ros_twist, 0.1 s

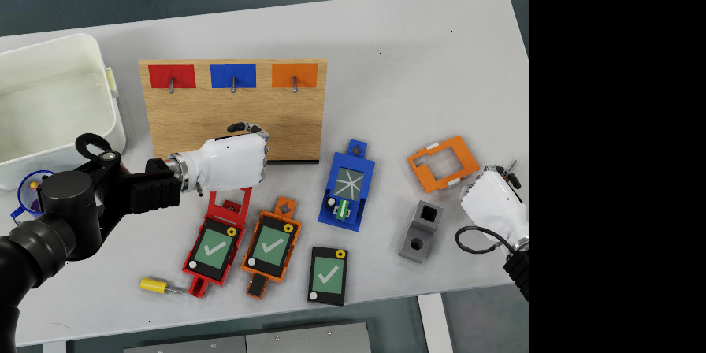R 437 -412 6, 25 -22 -94, 67 74 0, 29, tips -64 121 175, -73 171 192, -67 123 143, -86 121 132, -107 126 124. L 502 9 107, 42 -5 -91, -14 -99 0, 0, tips 30 124 189, 33 162 198, 40 128 150, 61 130 141, 81 136 135. Camera 92 -1 1117, 35 -3 -94, -8 -100 0

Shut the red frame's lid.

right_twist: {linear: {x: 0.000, y: 0.000, z: 0.000}, angular: {x: 0.00, y: -0.04, z: -0.03}}
right_gripper: {position: 0.036}
right_thumb: {thumb_x: 0.000, thumb_y: 0.000, thumb_z: 0.000}
right_index: {index_x: -0.001, index_y: 0.009, index_z: 0.000}
right_middle: {middle_x: 0.000, middle_y: 0.000, middle_z: 0.000}
right_ring: {ring_x: 0.000, ring_y: 0.000, ring_z: 0.000}
right_little: {little_x: 0.000, little_y: 0.000, little_z: 0.000}
left_twist: {linear: {x: -0.151, y: 0.058, z: 0.069}, angular: {x: 0.02, y: 0.34, z: 0.02}}
left_gripper: {position: 0.000}
left_thumb: {thumb_x: 0.000, thumb_y: 0.000, thumb_z: 0.000}
left_index: {index_x: 0.000, index_y: 0.000, index_z: 0.000}
left_middle: {middle_x: 0.000, middle_y: 0.000, middle_z: 0.000}
left_ring: {ring_x: 0.000, ring_y: 0.000, ring_z: 0.000}
left_little: {little_x: 0.000, little_y: 0.000, little_z: 0.000}
